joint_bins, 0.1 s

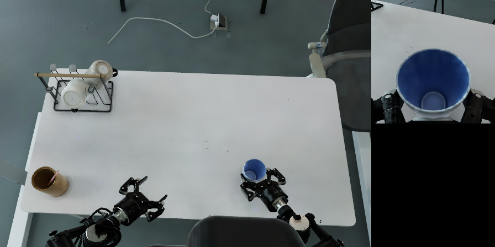R joints -5 -24 53 93 31 -7 5, 356 -165 90, 76 40 -52, 46 -89 0, 75. L joints 0 49 -29 -110 -43 -7 -13, 279 160 131, 66 -56 -50, 65 76 0, 88. Camera 72 55 1209, 38 2 -93, 4 -100 0

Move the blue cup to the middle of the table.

136 136 121 126 124 122 128 102 128 128 128 128 128 128 128 255
